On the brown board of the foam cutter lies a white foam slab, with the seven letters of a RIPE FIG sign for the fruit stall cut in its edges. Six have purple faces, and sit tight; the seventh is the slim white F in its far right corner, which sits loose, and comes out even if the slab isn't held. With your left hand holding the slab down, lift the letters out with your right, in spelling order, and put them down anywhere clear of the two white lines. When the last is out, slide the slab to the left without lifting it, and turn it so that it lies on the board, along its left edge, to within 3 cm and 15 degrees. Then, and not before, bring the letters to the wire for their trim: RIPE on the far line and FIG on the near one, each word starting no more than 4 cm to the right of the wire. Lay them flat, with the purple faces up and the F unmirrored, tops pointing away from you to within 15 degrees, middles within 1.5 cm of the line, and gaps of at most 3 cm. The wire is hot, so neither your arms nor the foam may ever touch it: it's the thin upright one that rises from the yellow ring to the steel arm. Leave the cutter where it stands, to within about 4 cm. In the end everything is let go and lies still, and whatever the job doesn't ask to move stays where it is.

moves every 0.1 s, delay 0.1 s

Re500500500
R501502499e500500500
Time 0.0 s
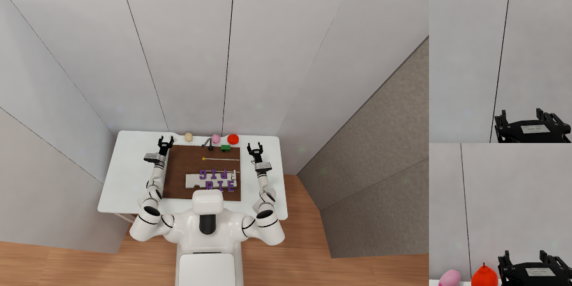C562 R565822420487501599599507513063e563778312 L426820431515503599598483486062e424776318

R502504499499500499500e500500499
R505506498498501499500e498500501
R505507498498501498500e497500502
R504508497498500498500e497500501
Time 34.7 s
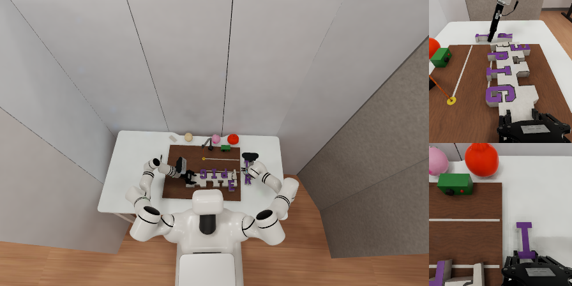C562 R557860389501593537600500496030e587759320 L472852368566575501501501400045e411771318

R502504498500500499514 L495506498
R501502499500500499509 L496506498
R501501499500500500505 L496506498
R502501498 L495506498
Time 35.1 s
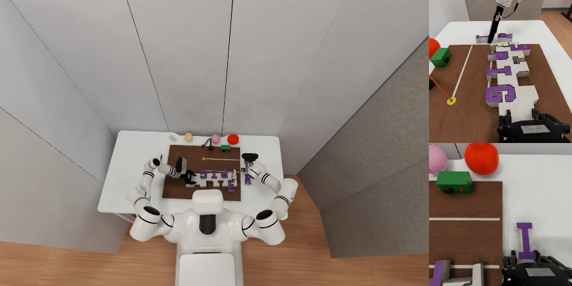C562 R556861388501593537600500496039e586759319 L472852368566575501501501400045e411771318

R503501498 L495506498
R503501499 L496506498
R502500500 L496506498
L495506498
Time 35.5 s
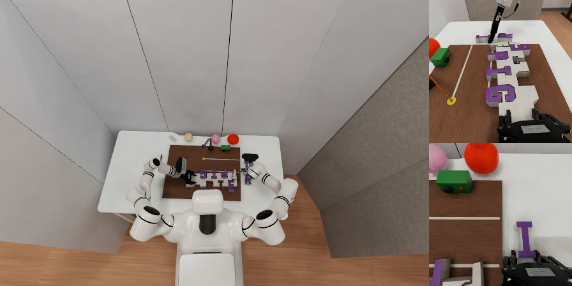C562 R557861388501593537600500496038e587759319 L472852368566575501501501400045e411771318

L495506498
L496506498
L496506498
L495506498
L495506498
L496506498
R500483500 L496506498
R500465500499500500500 L495506498
R491462502498499500500 L495506498
R483469500498498499500 L496506498
R472482498498497500492 L496506498
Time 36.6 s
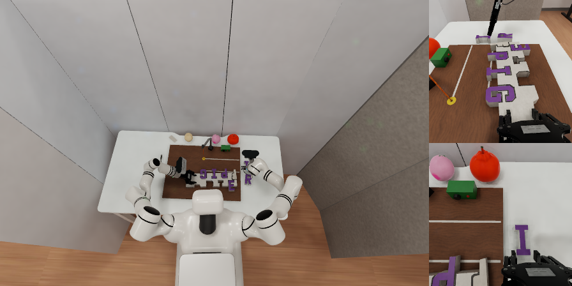C562 R555850387501594534600500496038e589754322 L472852368566575501501501400044e411771318

R467492498498498500492 L495506498
R463497496498498501495 L495506498
R462498496498497501500 L496506498
R464498495498498500500 L496506498
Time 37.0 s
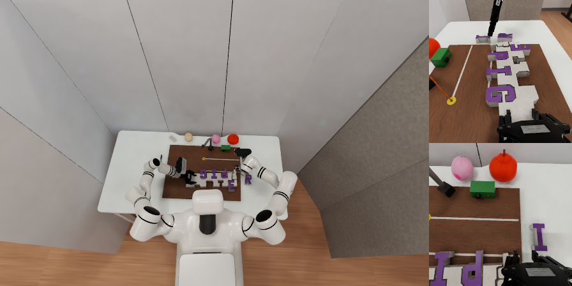C562 R543846386500595532600500499031e583753327 L472852368566575501501501400044e411771318

R463498495498498500500 L495506498
R462498495498497500500 L495506498
R463499495498498500500 L496506498
R469508498498498500500e473510506 L496506498
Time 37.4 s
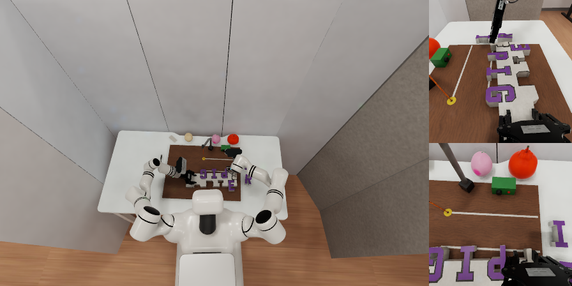C562 R531846384500595530600500501031e575753331 L472852368566575501501501400044e411771318

R476515501 L495506498
R485513499 L495506498
R490511501 L496506498
R496512503 L496506498
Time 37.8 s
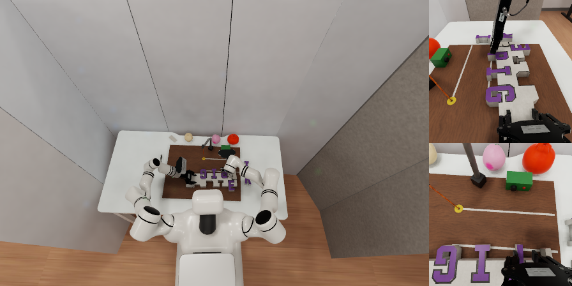C562 R522850384500596528600499502031e566757332 L472852368566575501501501400044e411771318

R497511502 L495506498
R496509501 L495506498
R497508501 L496506498
R498507501 L496506498
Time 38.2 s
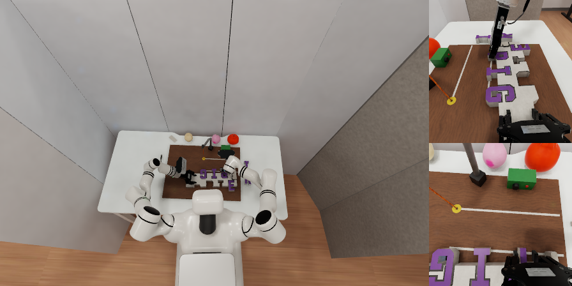C562 R521854385500596528600499502031e564759331 L472852368566575501501501400044e411771318

R498506501 L495506498
R497507501 L495506498
R497507500 L496506498
R497504500499499501475 L495506498
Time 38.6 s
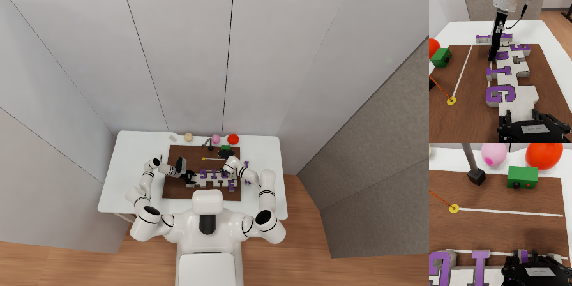C562 R522857386500596528600499502031e562759331 L472852368566575501501501400044e411771318

R498501500499499501475 L495506498
R498500500500500500486 L496506498
R500500500500500499494 L495506498
R500500500500500499494 L495506498
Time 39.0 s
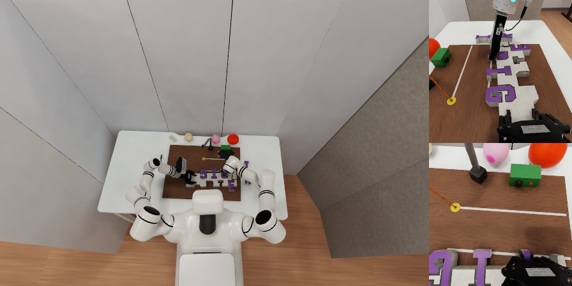C562 R521858385499596527600500503012e562760331 L472852368566575501501501400044e411771318

R500500500500500500494 L495506498
L495506498
L495506498
L495506498
L495506498
L495506498
L495506498
L495506498
L495506498
R500498500 L495506498
R500496500 L495506498
R500493500 L495506498
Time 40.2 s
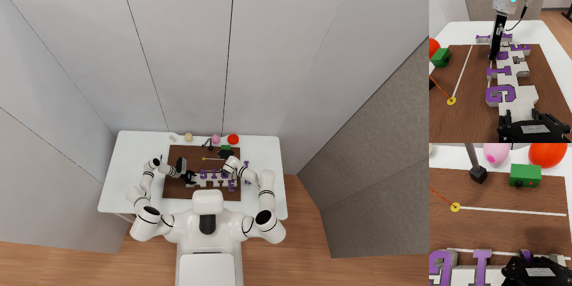C562 R521857385499596527600500503012e562760331 L472852368566575501501501400044e411771318

R500492501 L495506498
R500493501 L495506498
R500492501 L495506498
R500491501 L495506498
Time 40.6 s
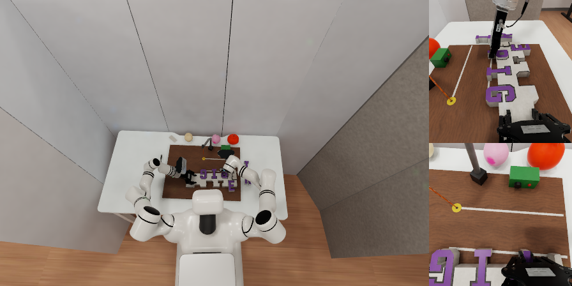C562 R521855385499596527600500503012e563759331 L472851368566575501501501400044e411771318

R500492502 L495506498
R499492502 L495506498
R499492502 L495506498
R499492502 L495506498
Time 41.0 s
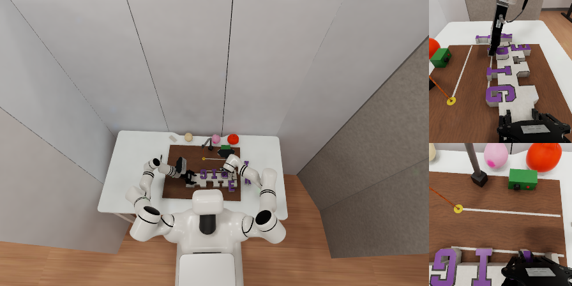C562 R521853385499596527600500503012e564758332 L472851368566575501501501400044e411771318

R499492502 L495506498
R499492501 L495506498
R499493501 L495506498
R500493501 L495506498
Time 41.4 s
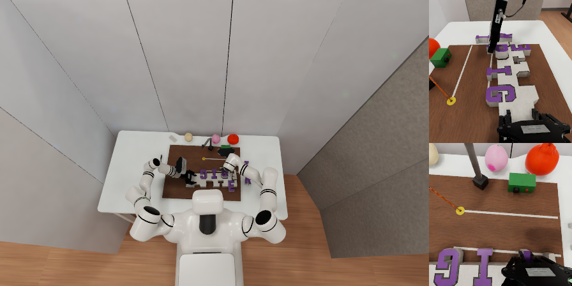C562 R521850385499596527600500503012e564756332 L472852368566575501501501400044e411771318

R500492500 L495506498
R499493500 L495506498
R499496501 L495506498
R499498501 L495506498
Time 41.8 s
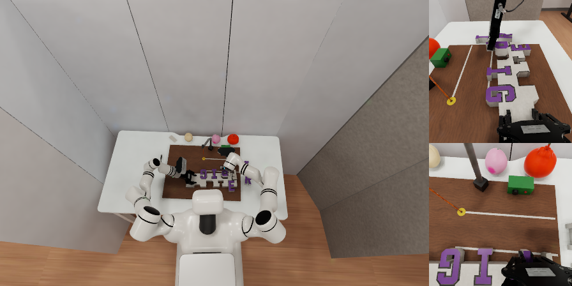C562 R521848385499596527600500503012e565755333 L472852368566575501501501400044e411771318

L495506498
L495506498
L495506498
L495506498
L495506498
L495506498
R511500495500492500490 L495506498
R522500491500484500490 L495506498
R532501489500483500490 L495506498
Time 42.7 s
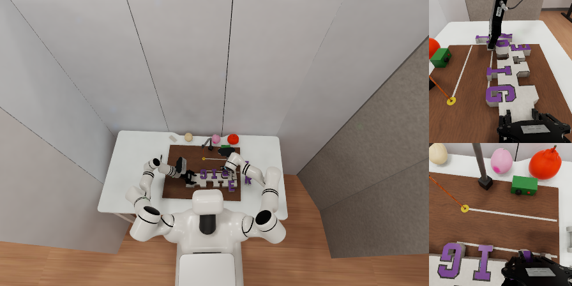C562 R521847385497596527600500509012e567755333 L472852368566575501501501400044e411771318

R532500490500483500490 L495506498
R532500489500483500490 L495506498
R532500489500483500490 L495506498
R532500489500483500490 L495506498
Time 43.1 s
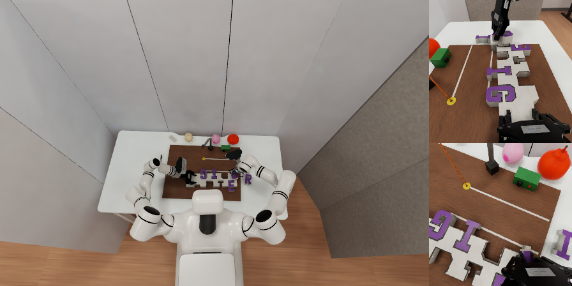C562 R533847381490596525593500537012e583752327 L472852368566575501501501400044e411771318

R532500489500483500490 L495506498
R531500488500483500490 L495506498
R531500488500483500490 L495506498
R532500489500483500490 L495506498
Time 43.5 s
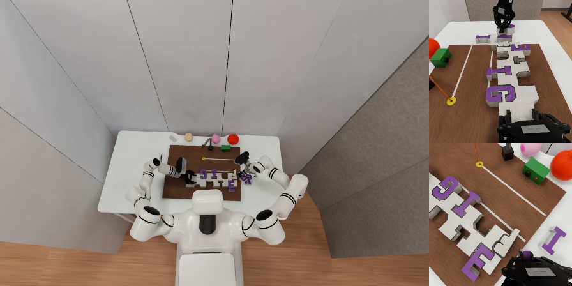C562 R546846376482596521575499566012e595747320 L472852368566575501501501400044e411771318

R532500489500484501490 L495506498
R531500489499484501490 L495506498
R531501488499485500490 L495506498
R529500488499484500490 L495506498
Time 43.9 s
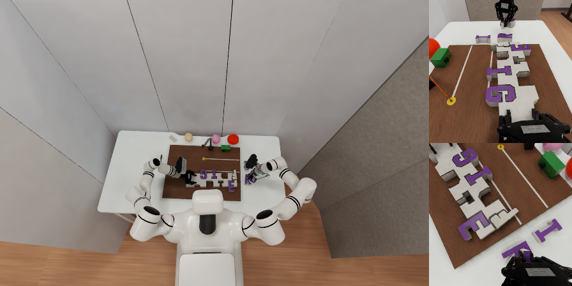C562 R559846372477596515553499585012e600744315 L472852368566575501501501400044e411771318

R530501487499483500490 L495506498
R525507489499484500490 L495506498
R520513490499484500490 L495506498
R507519493499485501490 L495506498
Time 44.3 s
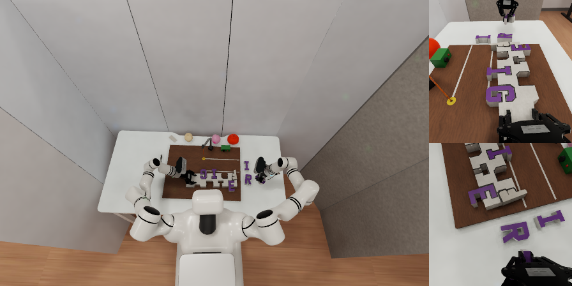C562 R571847369475596509528499596012e601745313 L472852368566575501501501400044e411771318

R500521497499488501490 L495506498
R495519498499489501490 L495506498
R495512499499494501490 L495506498
R495509499499498501490 L495506498
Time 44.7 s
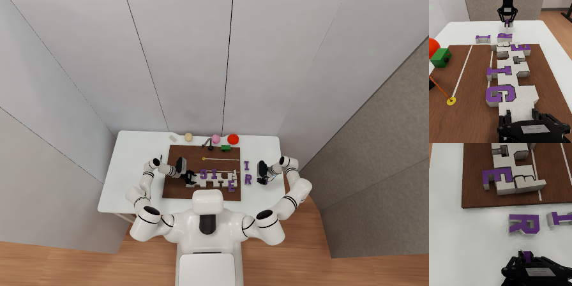C562 R573855367473596503510499599012e596750317 L472852368566575501501501400044e411771318

R497510499500498501490 L495506498
R497510499500498501490 L495506498
R496509499499498500490 L495506498
R496508500 L495506498
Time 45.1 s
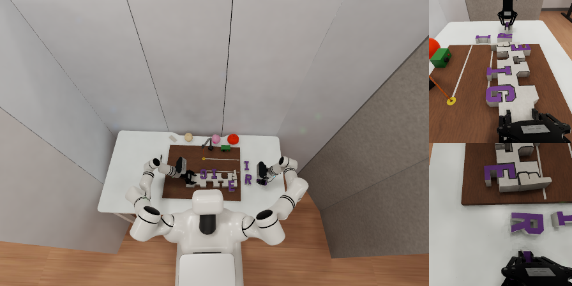C562 R573858367473596502507499600012e593752318 L472852368566575501501501400044e411771318

R497508499500498501490 L495506498
R498508498 L495506498
R497506498 L495506498
R496503499499499500514 L495506498
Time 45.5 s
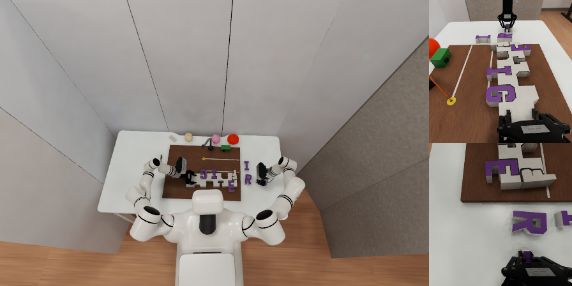C562 R573861367473596502505500600012e590754320 L472852368566575501501501400044e411771318

R497501500500499500509 L495506498
R497501500500499500506 L495506498
L495506498
L495506498
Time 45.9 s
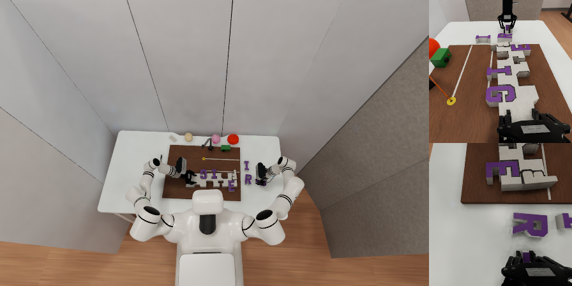C562 R572861367472596501505500600021e590754320 L472852368566575501501501400044e411771318

L495506498
L495506498
L495506498
L495506498
L495506498
L495506498
L495506498
L495506498
L495506498
R500487500500502500500 L495506498
R500473500 L495506498
R505471500500509499500 L495506498
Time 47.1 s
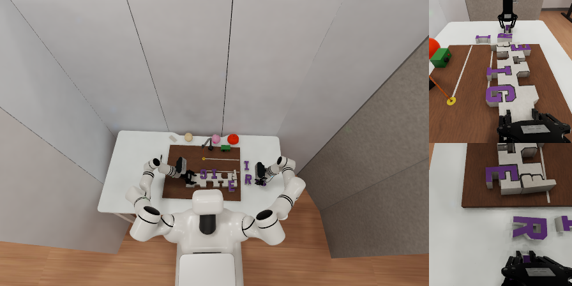C562 R570860367472596501506500600021e591754320 L472852368566575501501500400044e411771318

R507475499500516499500 L495506498
R501481496501517499500 L495506498
R497486495501518499500 L495506498
R490491493500516499500 L495506498
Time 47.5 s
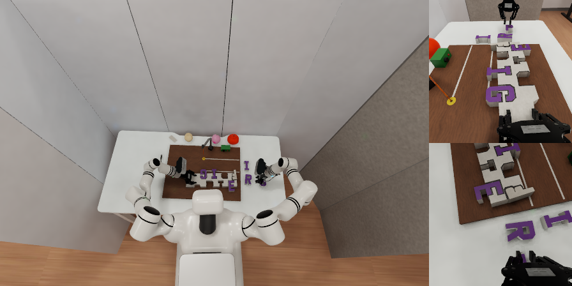C562 R569849367473596508529500596021e601746312 L472852368566575501501500400044e411771318

R487495492500516499500 L495506498
R482497491501516500533 L495506498
R482498491501517500533 L495506498
R481498491501516499522 L495506498
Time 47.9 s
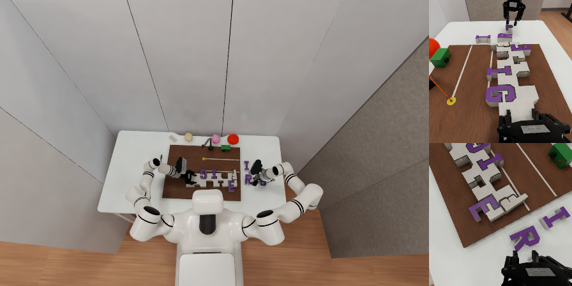C562 R563847364476596513551501586032e605743308 L472852368566575501501500400044e411771318

R481497492501516499505 L495506498
R480497492501515500500e498511495 L495506498
R479499490500515500500e495517496 L495506498
R477500488499516500500 L495506498
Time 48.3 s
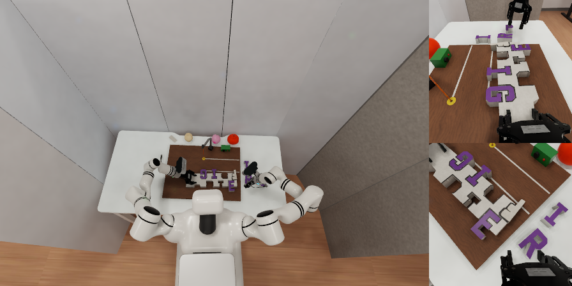C562 R554846360481596521575500567053e605746306 L472852368566575501501500400044e411771318

R476499490500516500500 L495506498
R476498491500516500500 L495506498
R476499489500516500500 L495506498
R476499490500516500500 L495506498
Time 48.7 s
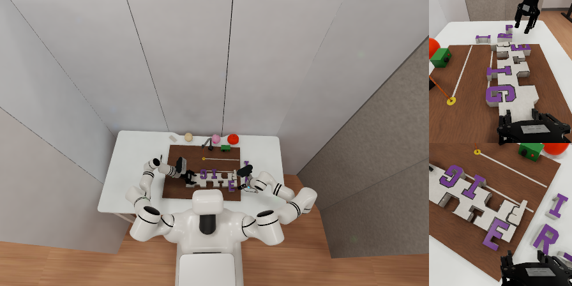C562 R545845356488596525590500544053e600754307 L472852368566575501501500400044e411771318

R475499489500516500500 L495506498
R476499491500515500500 L495506498
R478499492500512500500 L495506498
R483499493500510500500 L495506498
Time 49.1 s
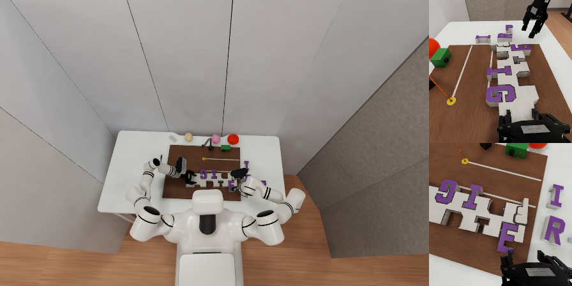C562 R537845352495596527598499521053e592764309 L472852368566575501501500400044e411771318

R490499496500505501500 L495506498
R492499497500504500500 L495506498
R494500497499506500500 L495506498
R491500496499505500500 L495506498
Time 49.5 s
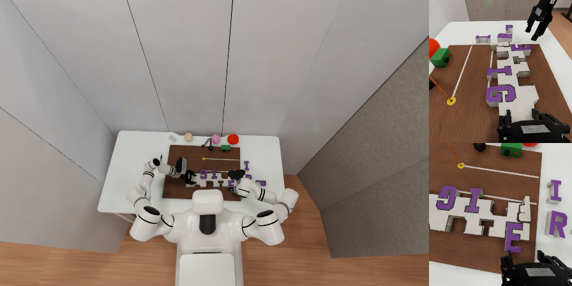C562 R533845350497596528599500512053e586768310 L472852368566575501501500400044e411771318

R494500497500506500500 L495506498
R493500497500506500500 L495506498
R494500497500505500500 L495506498
R495500498500503500500 L495506498
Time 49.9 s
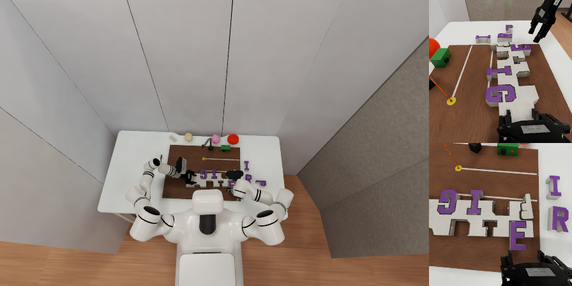C562 R530844349499596528600500503053e581771310 L472852368566575501501500400044e411771318

L495506498
L495506498
R502500499 L495506498
R502500499 L495506498
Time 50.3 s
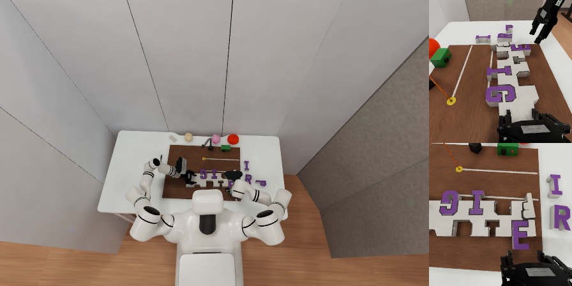C562 R529844348499596528600500502053e580772310 L472852368566575501501500400044e411771318

L495506498
L495506498
L495506498
L495506498
R502511504 L495506498
R502519507 L495507498
R502518506 L495507498
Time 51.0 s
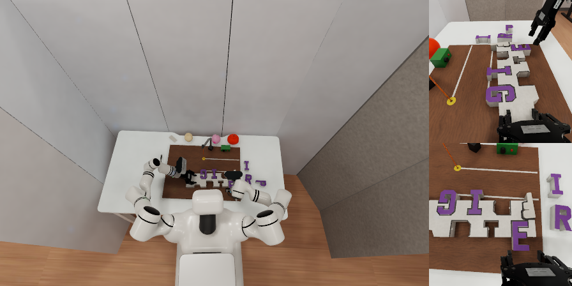C562 R530847349500596528600500502053e580772310 L472852368566575501501500400044e411771318

R500514504 L495507498
R500513503 L495507498
R500511503 L495507498
R499509503 L495507498
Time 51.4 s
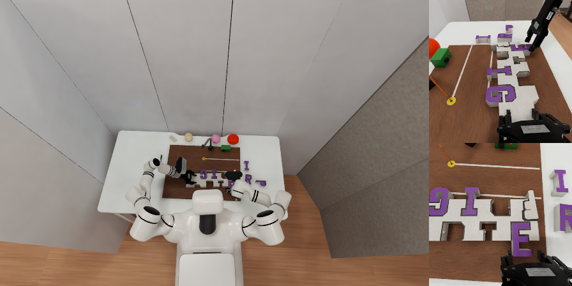C562 R530853351500596528600500501053e580773309 L472852368566575501501500400044e411771318

R499507502 L495507498
R499506501 L495507498
R499506502 L495507498
R499507502 L495507498
